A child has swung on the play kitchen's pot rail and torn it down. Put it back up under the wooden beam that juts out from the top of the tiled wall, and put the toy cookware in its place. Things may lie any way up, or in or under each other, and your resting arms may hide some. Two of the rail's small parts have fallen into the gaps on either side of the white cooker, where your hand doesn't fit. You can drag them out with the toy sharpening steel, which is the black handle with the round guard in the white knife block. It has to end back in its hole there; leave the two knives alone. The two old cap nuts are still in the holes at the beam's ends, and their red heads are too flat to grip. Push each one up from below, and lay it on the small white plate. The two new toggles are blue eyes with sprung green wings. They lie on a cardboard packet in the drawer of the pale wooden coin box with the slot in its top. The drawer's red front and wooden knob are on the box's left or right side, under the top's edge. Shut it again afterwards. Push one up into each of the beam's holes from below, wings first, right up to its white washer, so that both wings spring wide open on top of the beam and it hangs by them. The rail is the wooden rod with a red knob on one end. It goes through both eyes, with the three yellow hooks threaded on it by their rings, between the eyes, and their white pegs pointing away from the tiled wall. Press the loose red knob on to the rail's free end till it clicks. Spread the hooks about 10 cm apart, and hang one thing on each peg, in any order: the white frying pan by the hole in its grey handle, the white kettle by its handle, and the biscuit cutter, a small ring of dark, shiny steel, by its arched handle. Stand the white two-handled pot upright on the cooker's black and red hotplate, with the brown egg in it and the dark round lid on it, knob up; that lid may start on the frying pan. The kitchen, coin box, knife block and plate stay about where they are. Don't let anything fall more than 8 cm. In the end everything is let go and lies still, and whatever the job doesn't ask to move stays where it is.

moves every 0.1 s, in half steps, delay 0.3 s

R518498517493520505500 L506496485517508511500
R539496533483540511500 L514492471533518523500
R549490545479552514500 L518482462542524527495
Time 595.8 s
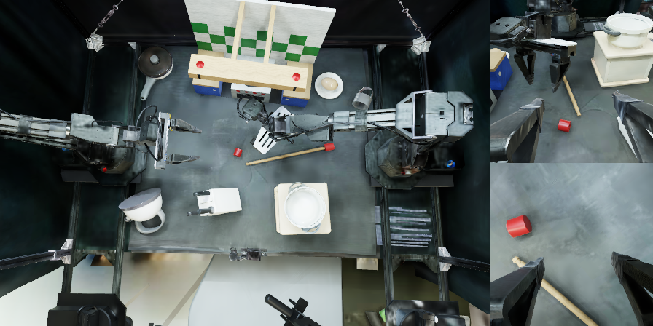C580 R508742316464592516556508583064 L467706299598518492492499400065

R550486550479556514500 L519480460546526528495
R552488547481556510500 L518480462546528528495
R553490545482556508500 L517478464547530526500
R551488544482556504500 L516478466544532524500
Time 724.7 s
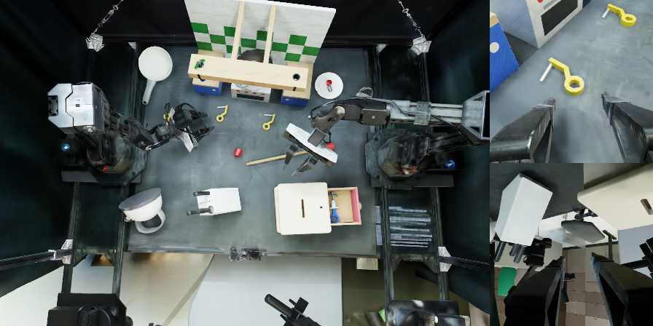C580 R527711277457574448583510446024 L468751332582541540544498410043

R582548438555468487500 L490512497
R581550444558468490500 L492510498
R579552447557468495500 L492512498
R573556453557468499500 L492512498
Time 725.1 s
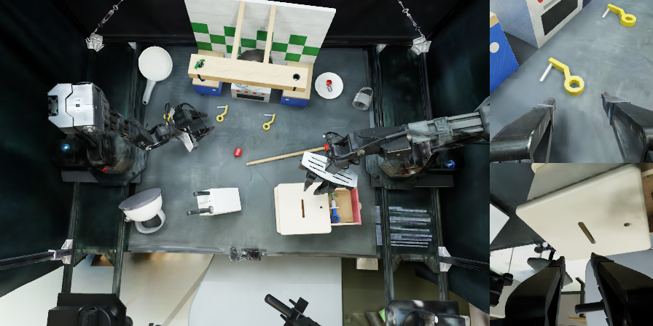C580 R543717265473590467592515464024 L468751332582541540544498410043

R569558458558470502500 L489512499
R559554466552474505500 L489512499
R551550473545476506500 L492510498
R535542482536482506500 L492510498
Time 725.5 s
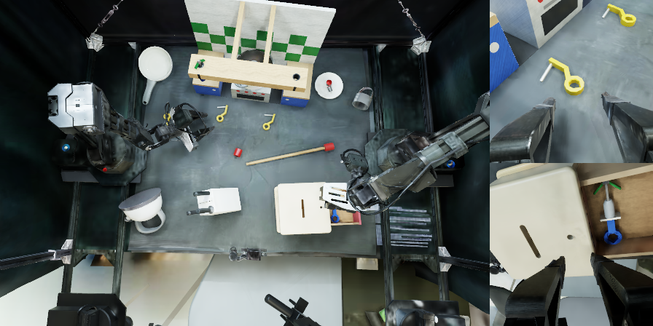C580 R558723256478597493597521485024 L468751332582541540544498410043

R526536487529486505500 L492510498
R512530495521492503500 L489512499
R504524497513494500500 L490512497
R498520504510496499500 L492510498
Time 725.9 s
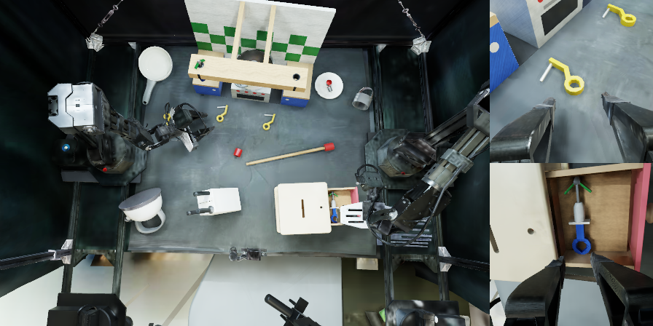C580 R567728251474596512597526501024 L468751332582541540544498410043

R497520501508496498500 L492510498
R497518501508496498500 L491512500
R497520501510496499500 L492512498
R497520501507496499500 L492510498
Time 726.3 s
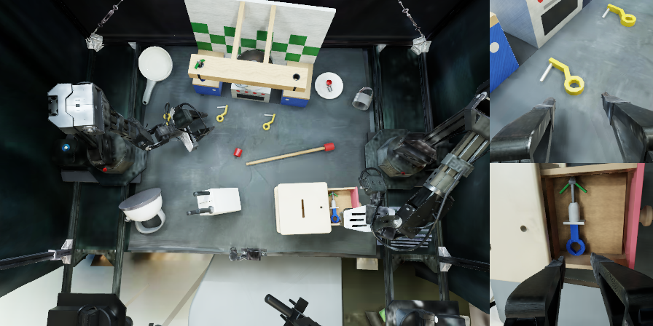C580 R568729251472595515596527504024 L468751332582541540544498410043

R497518501507496499500 L492510498
R497518501507496499500 L490512497
R498518499507496499500 L492510498
R496518498507496499500 L492510498
R498518499507496499500 L489512499
R496518498507496499500 L492510498
R498518499508496498500 L492512498
R498516499507496499500 L489512499
R496518498505496498500 L490512497
R489542503508496498500 L492512498
R483564511511498497500 L492512498
R479574514511498497500 L490512497
R478572515510498499500 L490512497
R483562514508498498500 L492510498
R487552511507498499500 L492510498
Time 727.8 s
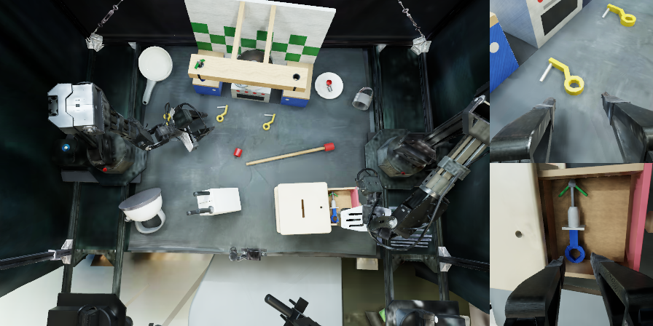C580 R567734251473595517596527505024 L468751332582541540544498410043

R492540510507498499500 L491512500
R496528507506498497500 L489512499
R498520504506498497476 L492510498
R499516502505498498476 L492512498
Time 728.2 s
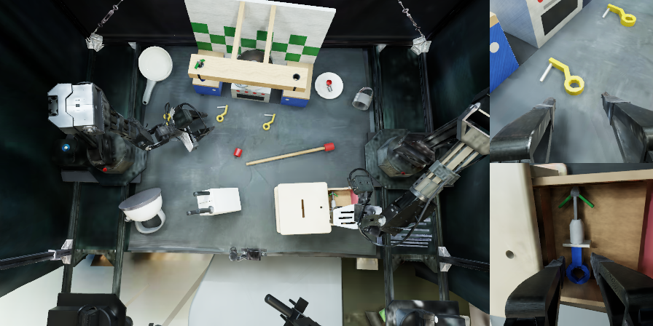C580 R565741253472595518596527505024 L468751332582541540544498410043

R499516502505496498489 L492510498
R499516502505496498491 L490512497
R498516504505496498491 L493510496
R498516504505498498491 L492510498
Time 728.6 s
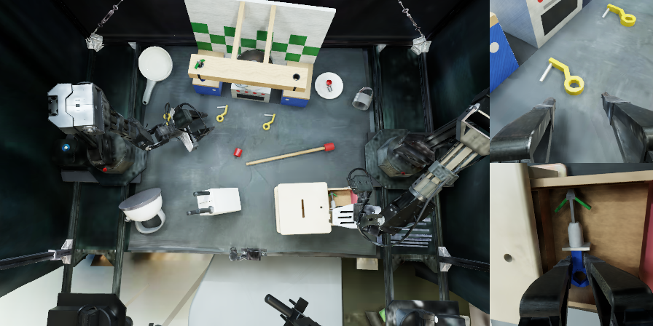C580 R564741253472595518596527504010 L468751332582541540544498410043

R498516504505498498491 L492510498
R498518504506496497491 L489512499
R498518504506496497491 L489512499
R498516504505496498491 L494510499
R498518504505496498491 L493510496
R498518504506496497491 L494510499
R498518504506498497491 L492510498
R498516504505498498491 L494510499
R498516504505498498491 L494510499
R499484497505496498491 L504468505508484493500
R500452491504496500491 L515426510517468482500
R489426503504490505491 L523396504520460477500
R482420520507484508491 L519388506517454477500
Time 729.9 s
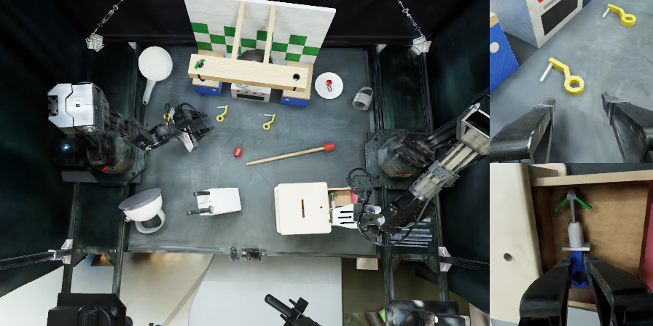C580 R565741253473595517596527504010 L468750332581540542546499411043

R463442560515472519491 L511386508513448480495
R445464593520460527491 L506386506510444482495
R433484609526454532491 L501382498505444487495
R431492610527454533491 L499378493502444488500
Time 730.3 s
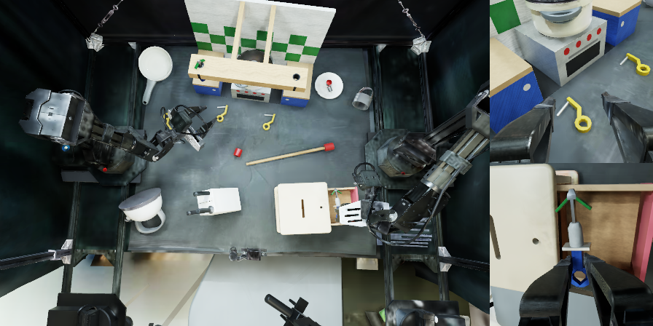C580 R564728256468593516595530511010 L471732334573524564565504424042

R432492604529454534491 L497378489500446491500
R434494601529456534491 L493380487499448493500
R437494598533458536491 L496396486497456496500
R442494594533462536491 L499410486497464496500
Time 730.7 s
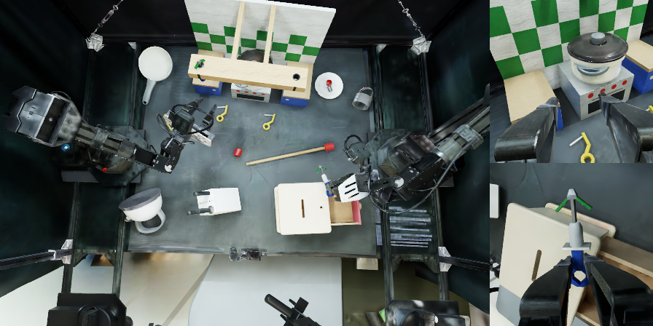C580 R554721274446583514580546539010 L471711335548515586587502451037

R448494588537464536491 L500432487496474498500
R452496583537468536491 L504448489498480499500
R460494578536470538491 L508470490500490500500
R464496574536472538491 L510486494
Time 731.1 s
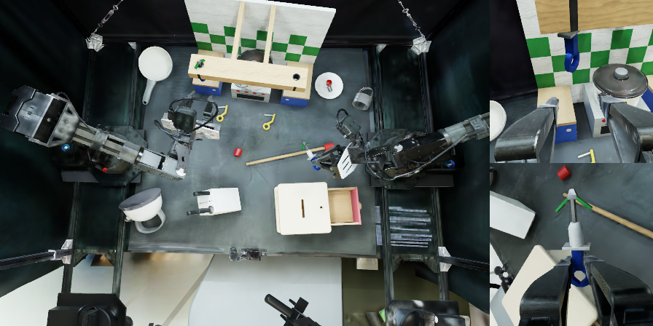C580 R543717292424564511555553564010 L469693334524515596597500476037

R472496569539476537491 L509496496
R475492571536482538491 L505496498
R483490568535484540491 L505498498
R488490568535486540491 L506496497
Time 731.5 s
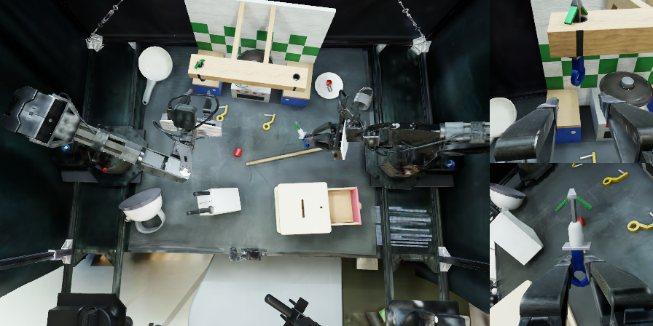C580 R537712307409540510529546584010 L468688333517516597599499483037

R492484569537486541491 L506498497
R494480565536484542491 L506498497
R502482563534484542491 L507496499
R503478561532484542491 L508496498
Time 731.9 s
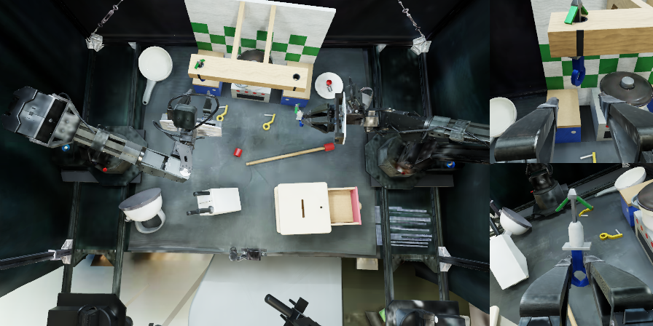C580 R534706320401512508511527596010 L468688333517516597599499483037

R483484543523486533491 L506496497
R462488527516488525491 L508496498
R450498509507490513491 L508496498
R445504500500494504491 L508498498
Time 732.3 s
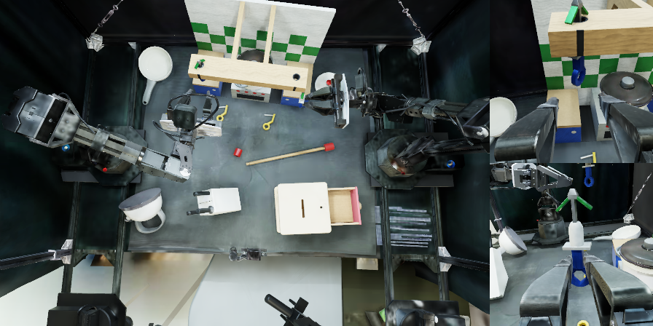C580 R534701331401487500499504600010 L468688333517516597599499483037

R462508498 L508498498
R479512500 L508496498
R494512503 L508496498
R496512503 L508498498
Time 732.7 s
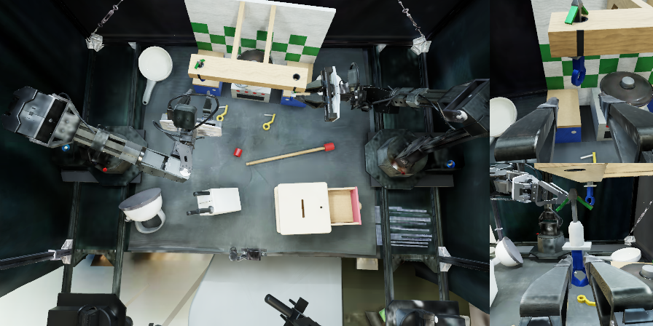C580 R528698333402479495496497600010 L468688333517516597599499483037

R496510503 L508496498
R496510503 L508496498
R496510503 L508498498
R497510501 L508498498
R496510503 L508498498
R496512503 L508496498
R495510502 L508496498
R496510503 L506498497
R496510503 L508498498
R496512503 L507496499
R496512503 L506496497
R496510503 L508498498
R496512503 L505496498
R496508503 L508496498
R496508503 L508498498
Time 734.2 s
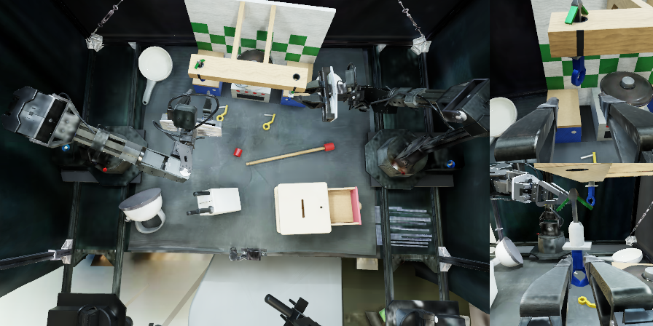C580 R527698333402479495496497600010 L468688333517516597599500483037

R496506503 L508498498
R496506503 L508496498
R497506501 L508496498
R496508503 L505500498
R496508503 L505500498
R497506501 L505500498
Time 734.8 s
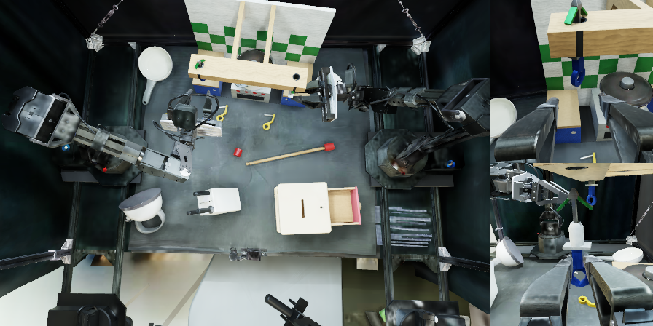C580 R526699333402479495495498600010 L468688333517516597599500483037

R497508501 L505498498
R496508503 L506498497
R496508503 L505500498
R497508501 L505500498
R497508501 L504500497
R497508501 L506498497
R497508501 L505498498
R496496500 L504500497
R496484498 L505500498
R497478496496498498491 L505498498
R497478496 L505500498
R497486496 L505498498
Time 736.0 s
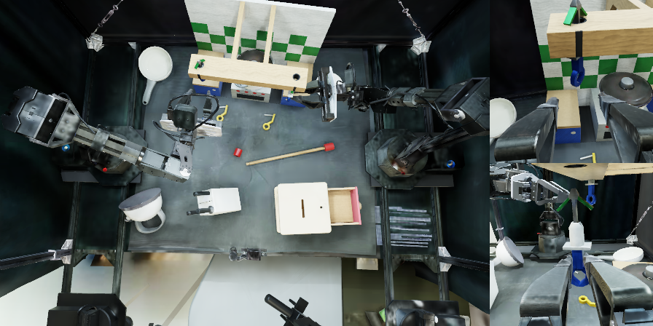C580 R526699333402479495495498600010 L468688333517516597599500483037

R498492499 L504500497
R498488499 L505500498
R498482499 L505498498
R499474502499500502491 L505500498
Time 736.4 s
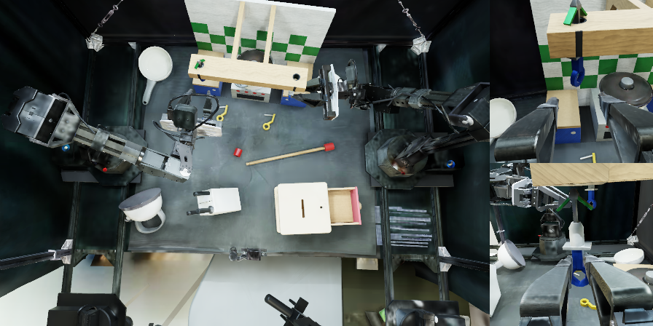C580 R526696333402480495495500600010 L468688333517516597599500483037

R500472504 L505498498
R499468506 L505500498
R498462504 L505498498
R500456504 L505498498
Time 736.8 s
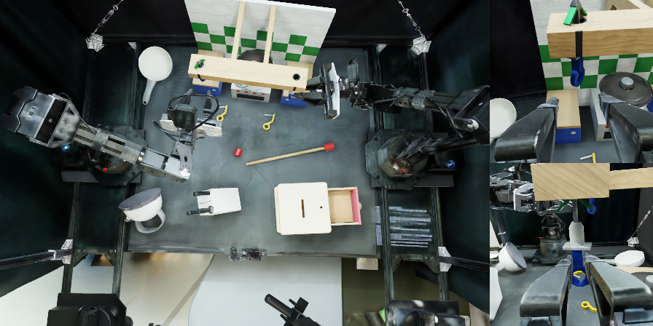C580 R526693333402480495495500600010 L468688333517516597599500483037

R500456504 L505500498
R498456504 L504500497
R499458502 L505498498
R498472504 L505498498
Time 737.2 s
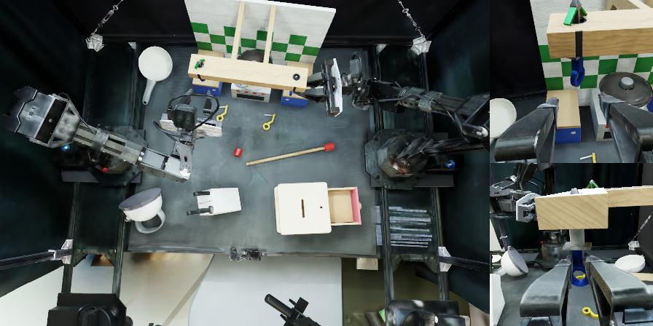C580 R526687333402480495494501600010 L468688333517516597599500483037

R497486505 L505498498
R497494501500502500491 L504500497
R499498497498500499491 L504500497
L504500497
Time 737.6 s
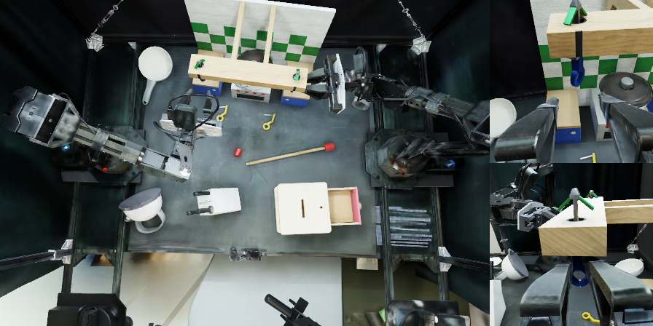C580 R526682333402480495495500600010 L468688333517516597599500483037

R498496499 L505498498
L505498498
R498496499
R498496499 L505498498
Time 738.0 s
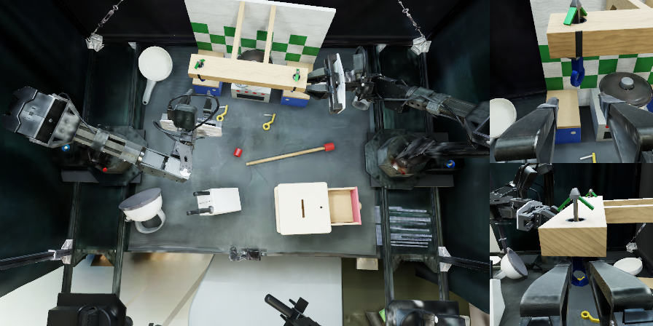C580 R526682333402481495495500600010 L468688333517515597599500483037

R498496499 L504500497
L504500497
hold
hold
hold
R498496499 L504500497
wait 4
R499506502499496502491
R497514505501492503491
R497512505502494501491
R498510504
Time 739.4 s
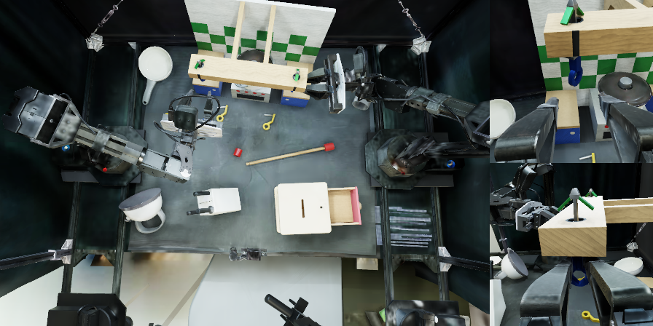C580 R526682333402481495495501600010 L468688333518515597598500482037

R500512500502500496515
R501512498503500495515
R500514500503500495512
R501514498
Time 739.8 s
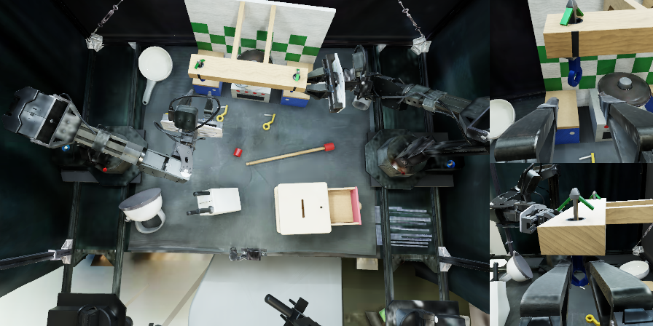C580 R526682333403478492492502600011 L469688332518515597598500482037

R503510499
R503512499
R503512499
R502510501
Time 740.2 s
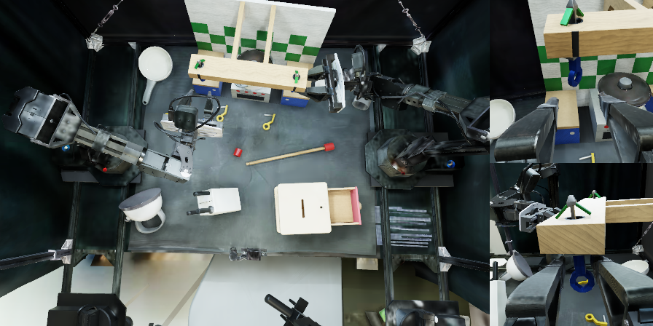C580 R526683333403479492492502600024 L469688332518515597598500482037

R502510501
R502510501
R502510501
R502510501
R502510501
R502508501
R502506501
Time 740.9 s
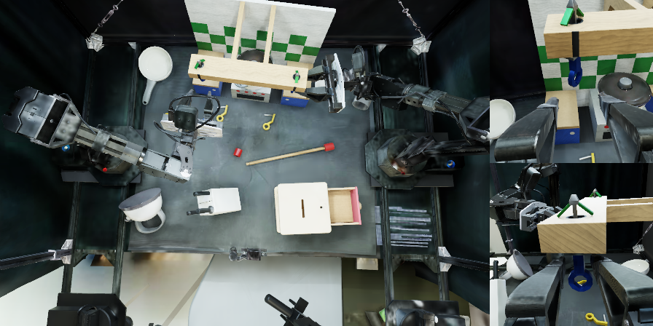C580 R526683333403479492491501600024 L468688333518515597598500482037

R502510501
R503508504
R503508504
R502508501
R502508501
R502508501
R501508503
R534516500500502496500 L501504528
R567526498498504495500 L502510551500498500500
R568552455499514477500 L499510564
R552576417498524458500 L497508560
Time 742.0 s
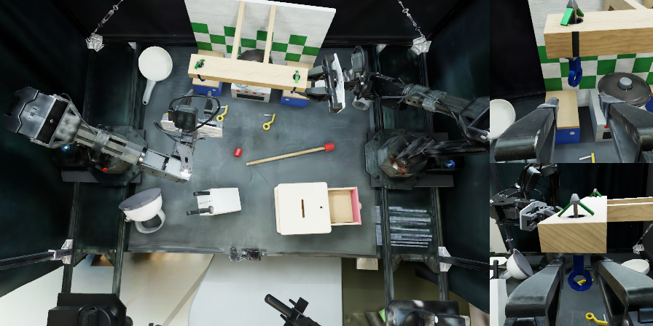C580 R527683333402480491491501600024 L469688333518515597598500482037

R537592379497520443506 L498506549
R534596375496516441506 L498506542
R527576421498510458500 L496502528
R538580423499504456500 L493500517500496500485
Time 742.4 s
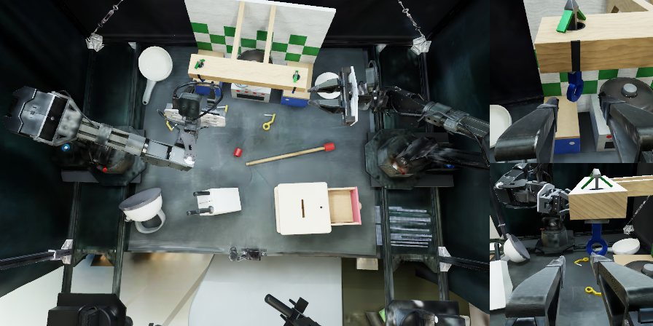C580 R536689324400493501501502600025 L470690341518515597598500482037

R550586418501502448500 L492500510500498500485
R538572430502498458500 L491500509500498500492
R550564425504494459505 L495500504500498500491
R564562425504498452505 L499500502500498500491
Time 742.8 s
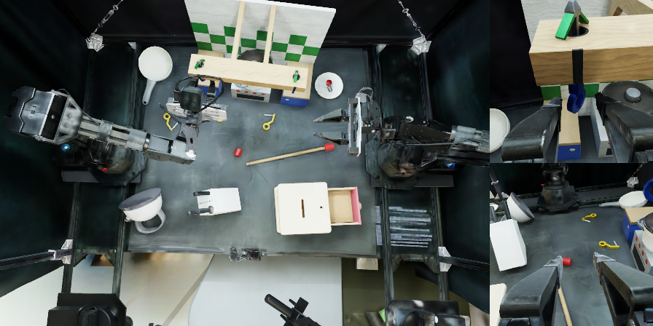C580 R541700307402520506506504600029 L471690344517516597598500482027

R584570396505490446506 L496500503500498500490
R594566394506488447500 L498500504500498500494
R603562408511490451505
R606562419514492453500
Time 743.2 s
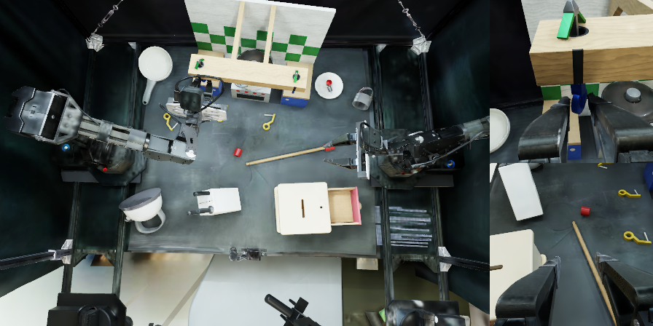C580 R552712290411546501504506600034 L471690344517515597598500483014

R606566426517492461500
R602566430517492468500
R584564443518494480505 L499500502500500500505
R567560452516494488505 L499500502500500500505
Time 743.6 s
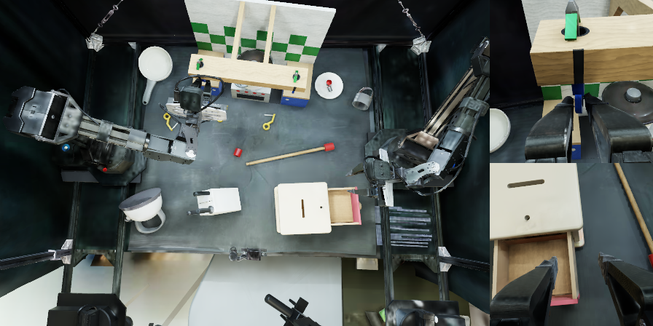C580 R571723271430571495499506600039 L471690344517515597598500483009

R546552470514494496500 L499498502501500498520
R531546485512494500500 L499498502501500498517
R511528497510496503500 L499500502500500500509
R499516506511496504500
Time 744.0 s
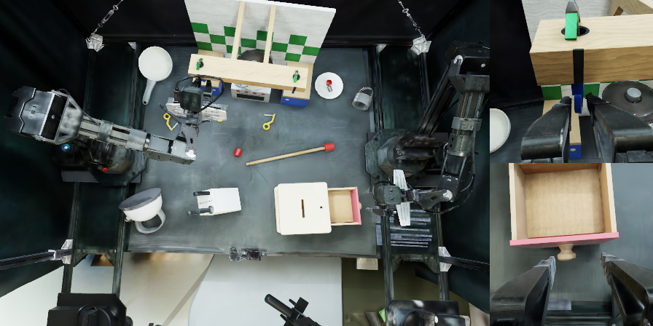C580 R587734260441581497496501600043 L471690344517515597599500483017

R492510511511498506500
R492506511509498505500
R491506513509498505500
R492504511508496507500
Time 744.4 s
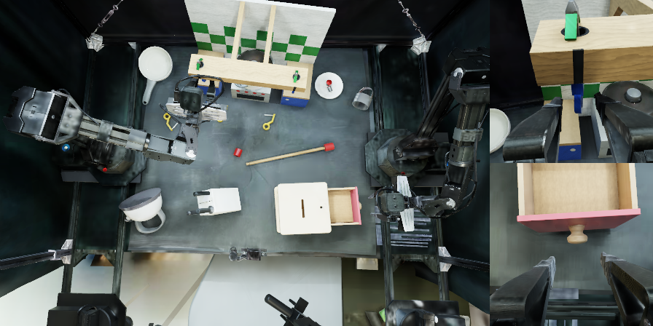C580 R591738258443582497495500600043 L471690344517515597598500483029

R490504510508496507500
R490504510508496507500
R489504512508498507500
R489504512508498507500
R489504512508498507500
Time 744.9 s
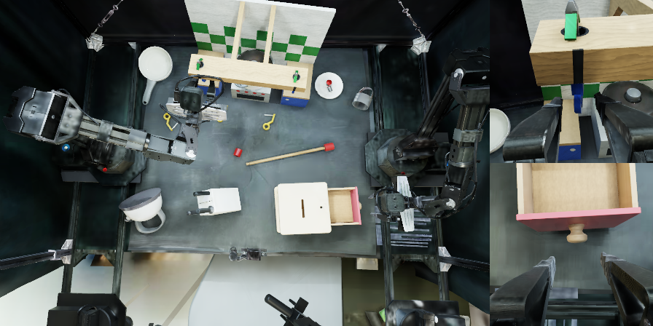C580 R591738258443582497495500600043 L471690344517515597598500483029

R489504512508498507500
R489504512508498507500
R489504512508496507500
R468530512508496507500
R446556516508496507500
R442564518511498506500
R452558522511500506500
R472536519511496506500
R483520518510496503500
R492508511507496504474
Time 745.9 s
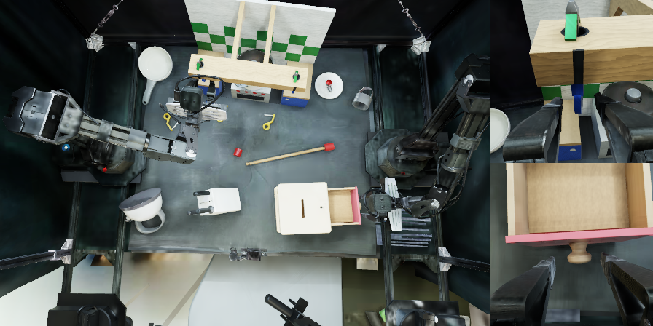C580 R585745257442581497495501600043 L471690344517515597598500483029

R492502510507496504474
R492502510507496504485
R493504512507496504494
R492502510507498504494
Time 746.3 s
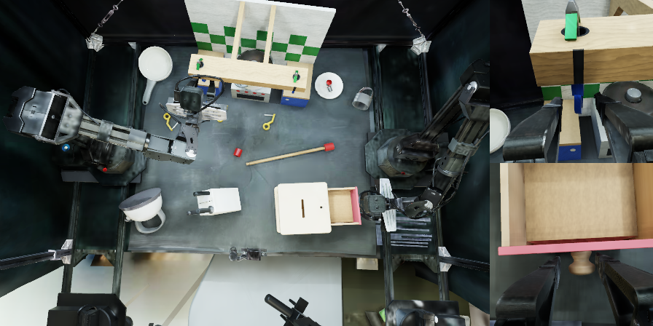C580 R583748257442581496494501600029 L471690344517515597598500483029

R492502510507496504494
R493504512507496504504
R493504512507498504500
R493504512507498504500
R492502510507496504500
R493504512507496504500
R492502511507496504500
R492502511507498504500
R492502511507498504500
R493504512507496504500
R494504511507496504500
R492502510507496504500
R493504512507496504500
R469502511507498504500
R446502507507498504500
R430504507507498504500
R428502506507498504500
R431502506505498503500
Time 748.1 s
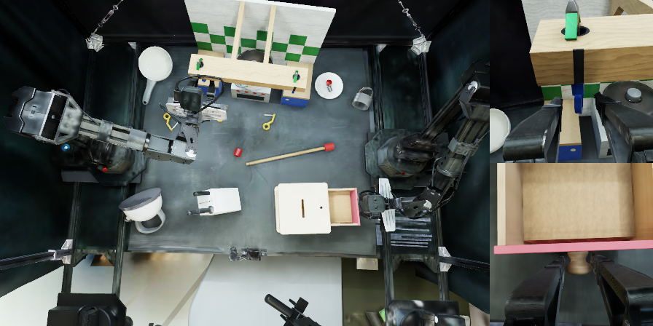C580 R581748257442581496494501600024 L471690344517515597598500483029

R433504507505496503500
R434504505505496503500
R435504506506498501500
R444504506506498501500
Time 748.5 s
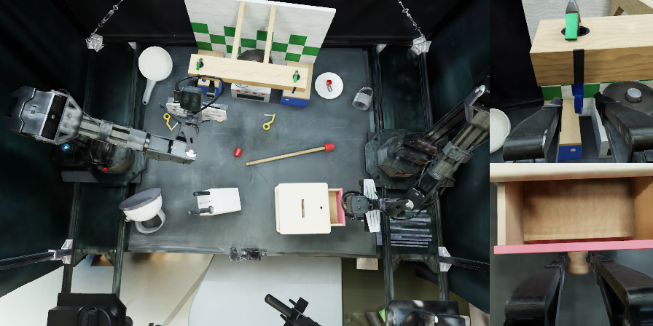C580 R570748257442581496495501600024 L471690344517515597598500483029

R451504505506498501500
R468504508506496501500
R485504507506496501500
R497504505505496503521
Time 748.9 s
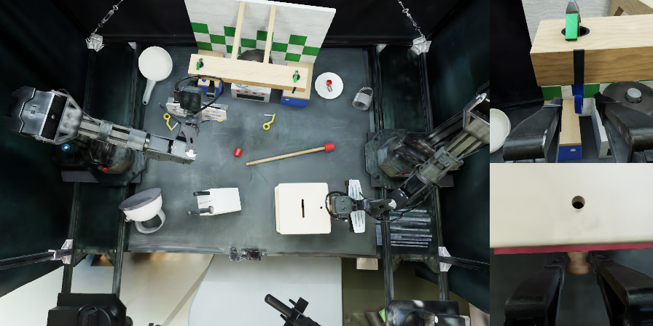C580 R560748256442581497495501600024 L471690344517515597598500483029

R501502503504494502521
R500502504504496502513
R500502504506494501500
R500502509506496501500
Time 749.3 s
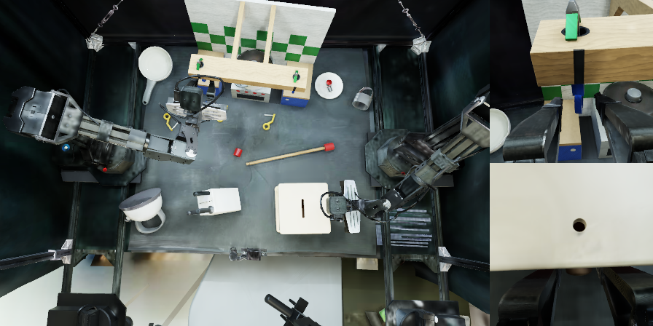C580 R557748256442581497495501600036 L471690344517515597598500483029

R500504509506496501500
R499502506506496501500
R498502508506496501500
R498502508506496501500
